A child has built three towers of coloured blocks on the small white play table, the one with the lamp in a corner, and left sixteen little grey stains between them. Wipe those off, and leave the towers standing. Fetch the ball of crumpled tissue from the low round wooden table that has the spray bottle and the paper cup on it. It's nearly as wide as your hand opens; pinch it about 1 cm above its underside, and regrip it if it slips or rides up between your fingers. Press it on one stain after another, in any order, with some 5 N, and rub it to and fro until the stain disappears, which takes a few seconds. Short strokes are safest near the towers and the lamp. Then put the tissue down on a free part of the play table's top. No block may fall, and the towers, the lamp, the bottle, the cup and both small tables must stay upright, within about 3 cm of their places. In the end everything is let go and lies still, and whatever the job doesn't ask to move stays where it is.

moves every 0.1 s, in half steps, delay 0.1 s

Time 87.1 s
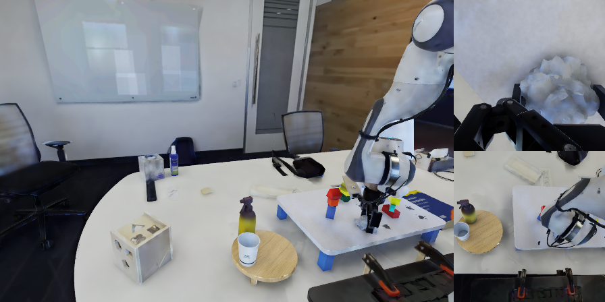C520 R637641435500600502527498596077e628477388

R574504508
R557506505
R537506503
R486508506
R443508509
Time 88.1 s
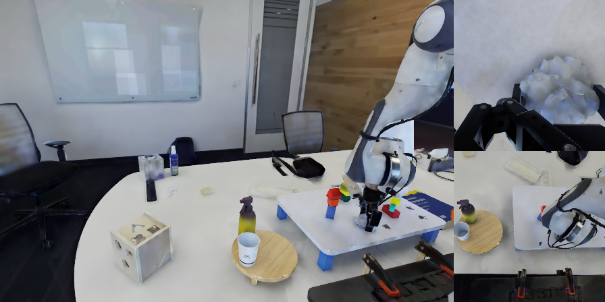C520 R635642437499600505524496597077e630478389

R561510495
R590510494
R590508491
R571506488
R542504489
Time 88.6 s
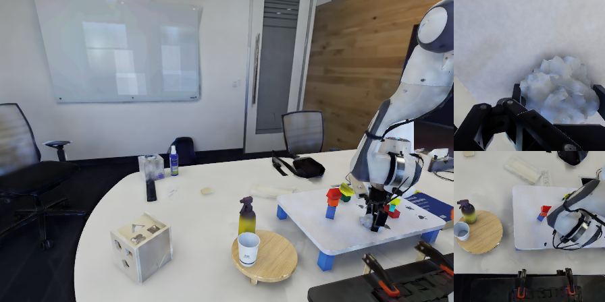C520 R645641437500600505527495596077e632478389

R489504494
R446504497
R417504502
R417504502
R438502497
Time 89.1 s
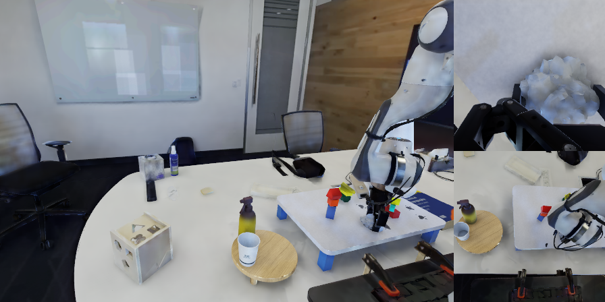C520 R641641437500600505525495597077e632478389

R467502496
R521502493
R565504491
R595504490
R592502487
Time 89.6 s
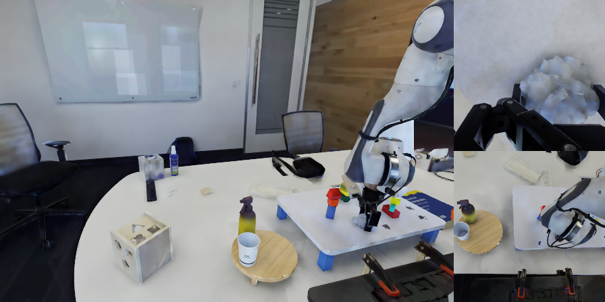C520 R637642437500600505526495597077e629478389

R569502487
R540502489
R486500494
R445502499
R415502500
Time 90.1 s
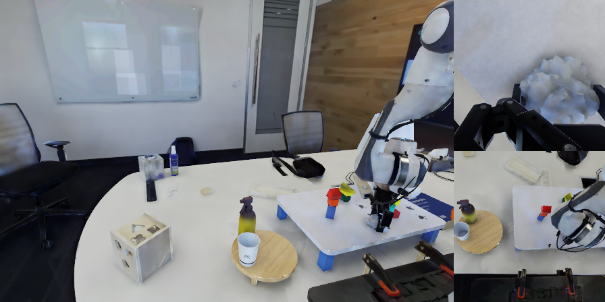C520 R645642437500600505527495596077e633478389

R417502502
R439502499
R470502496
R524504493
R565504491
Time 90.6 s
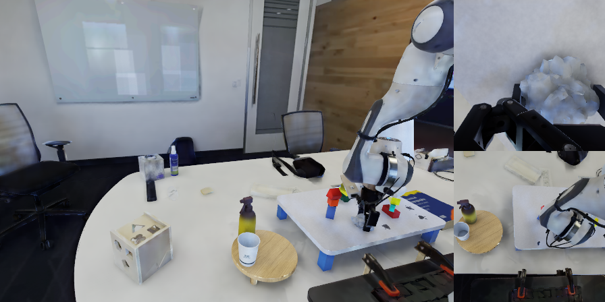C520 R634642437499600505524495597077e629478389

R595504490
R593502488
R571502488
R538502490
R518502510493496501490
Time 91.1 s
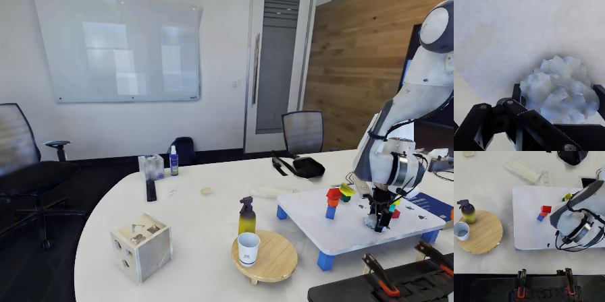C520 R646642437500600505528495596077e634478389

R511504531489496503490
R514504551483496503490
R519500566483496503490
R500504574489498500490
R482508572493500499490
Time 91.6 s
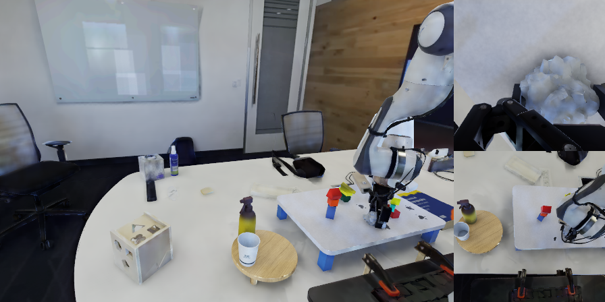C520 R648641444497600498526503597077e633479390

R479512550
R486514528
R516512487494500497490
R541512456494500497490
R559510432494500497490
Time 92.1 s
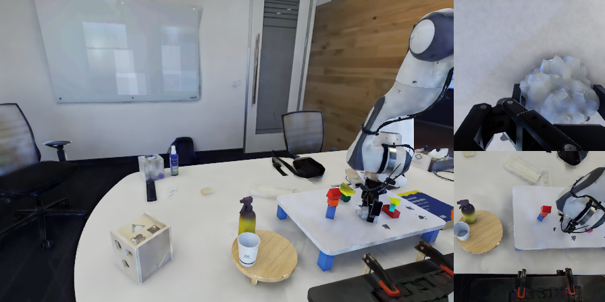C520 R645642450497600498526503597077e632481392

R563508425494500497490
R553506432494500497490
R534504443493500499490
R498502479494500500490
R473500510
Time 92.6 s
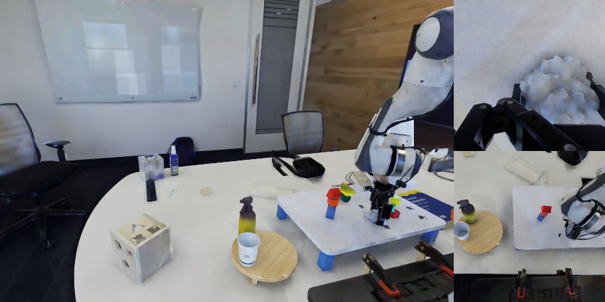C520 R652642445498600498526503596077e634480392

R453500533
R451500538
R463504531
R486508517
R521508482
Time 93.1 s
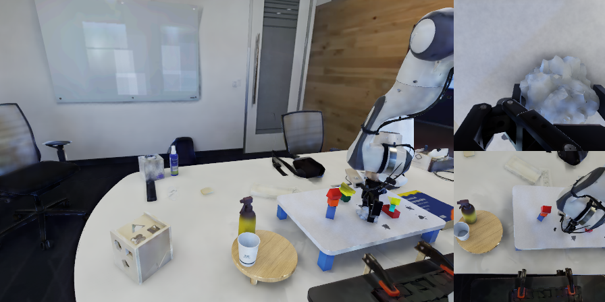C520 R644641450496600497525503597077e632481392

R546508453496502496490
R566506430
R568504426
R555502430494500497490
R535502445494500500490
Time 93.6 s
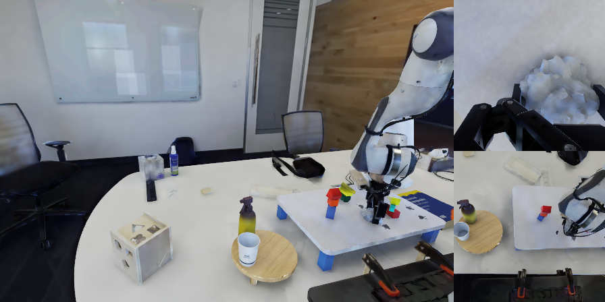C520 R651642446498600498526503597077e633480392

R500500480
R473498513
R452500537
R451500541
R465504533
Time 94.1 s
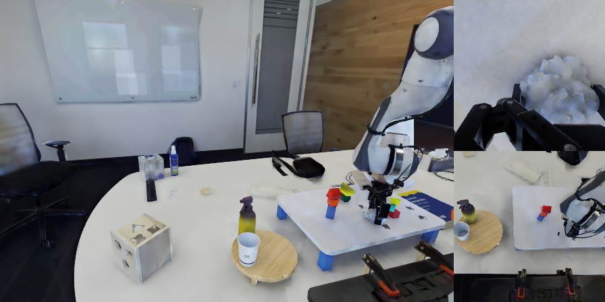C520 R649641447497600497525504597077e633480391

R486508517
R521510482
R545508455494502497490
R562508435
R565506426
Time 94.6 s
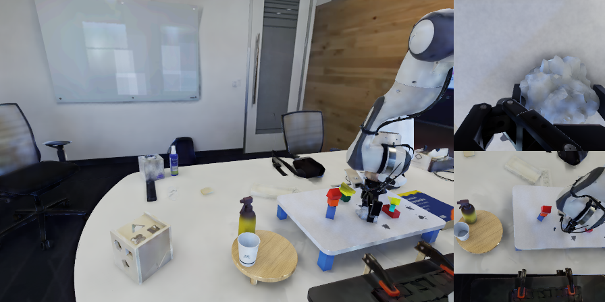C520 R646642449497600497525503597077e631481392

R555504430
R537502443
R508500472
R490498490
R480500503
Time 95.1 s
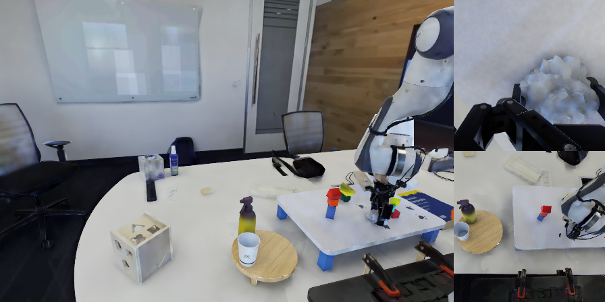C520 R652642445497600497526504597077e634480391

R475500511
R473502516
R477504517
R483506517
R487506516
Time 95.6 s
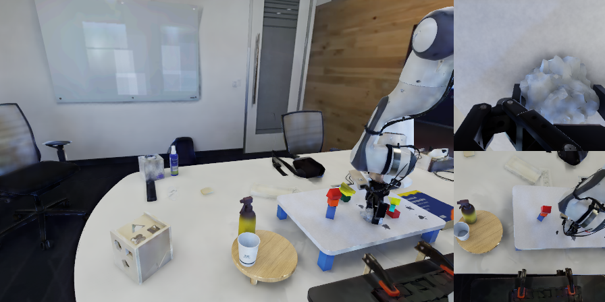C520 R648641447497600497525504597077e632480392

R490508516
R490508516
R490508513
R494508509
R497508506
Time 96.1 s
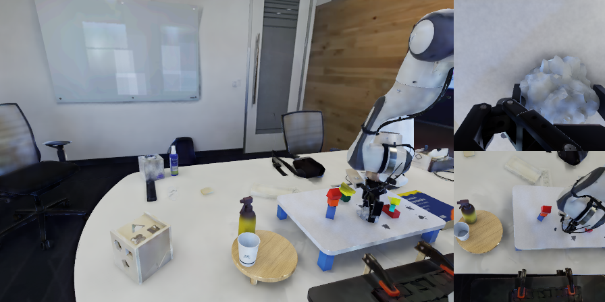C520 R646642450497600497525504597077e631481392

R499508501
R500508500
R500500500500500500490
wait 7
R500500500499500499490
R503500500497502497490
R521498476
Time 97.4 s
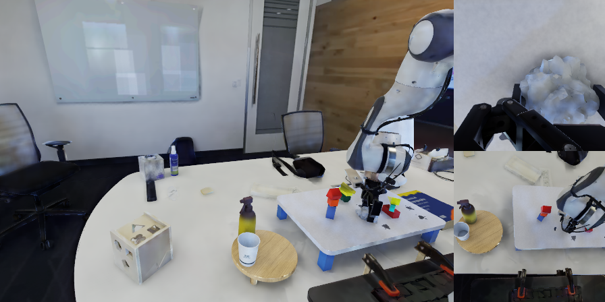C520 R645642450497600497525504597077e631481392

R541498453
R558498430
R559498426
R545498435
R525496452
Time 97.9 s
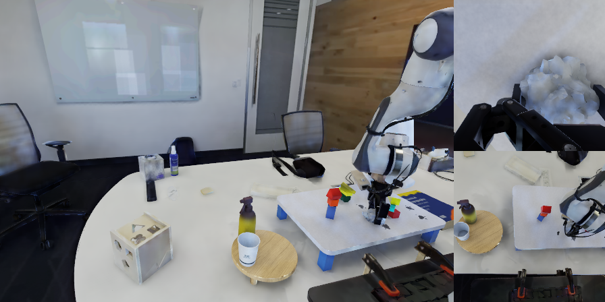C520 R651642446498600497526503596077e633480392

R499496484499504499490
R482496510501508499490
R475498531503524497490
R472498551504538499490
R472502565501548499490
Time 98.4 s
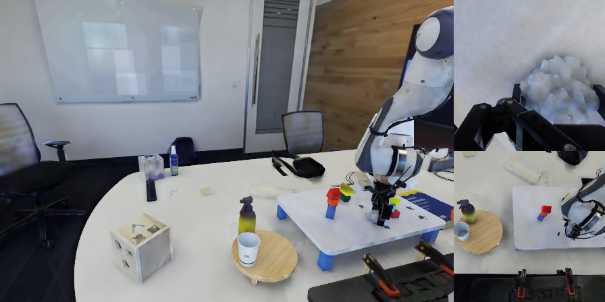C520 R651641445498600498532503595077e634480392

R478506571499552499490
R483508574496550501490
R485508575494546503490
R510510572494536503490
R533512569496530501490
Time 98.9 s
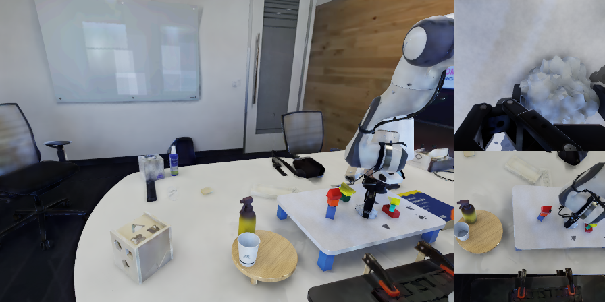C520 R647642456496600497557504582077e629484394

R534510556499524499490
R524514538499522499490
R487512501499516499490
R457512472499512499490
R436510451499508499490
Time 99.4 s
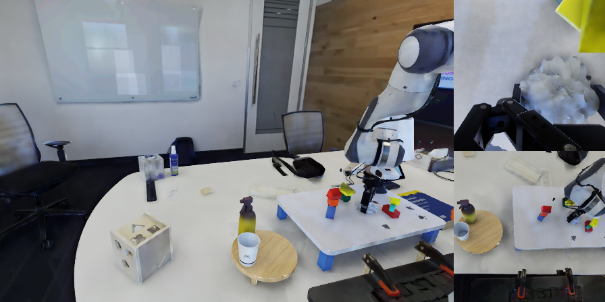C520 R651641463496600497567505575077e629487396

R430508445
R439504445
R455502452494504503490
R494500480494504503490
R527498504494504503490
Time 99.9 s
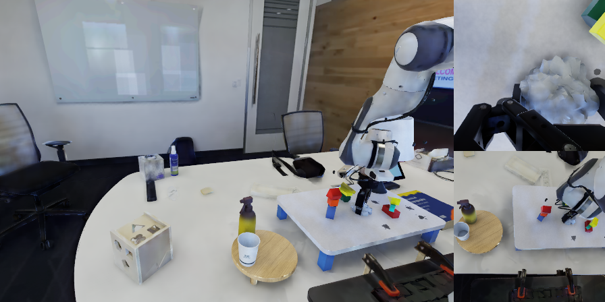C520 R644642460497600499567503574077e626486395

R551498525494504503490
R555498529497504503490
R544502527
R526504517
R484506490
